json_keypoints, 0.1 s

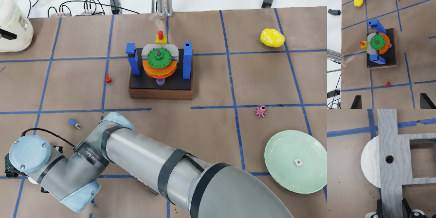R 323 349 35, 5 26 -96, 99 -10 2, 28. L 520 255 491, 30 -41 -86, -93 7 -35, 81. Camera 177 -28 802, 42 4 -91, -1 -100 -5
{"right": {"points": [316.7, 317.7, 150.5, 298.8, 352.0, 34.4, 346.8, 347.0, 35.6]}, "left": {"points": [484.8, 303.5, 595.1, 473.3, 258.1, 473.6, 567.5, 251.0, 509.3]}}

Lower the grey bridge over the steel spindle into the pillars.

{"right": {"points": [317.0, 279.9, 192.4, 316.2, 320.7, 78.1, 351.3, 319.0, 82.8]}, "left": {"points": [484.8, 303.6, 594.9, 473.4, 258.2, 473.4, 567.8, 251.2, 509.3]}}
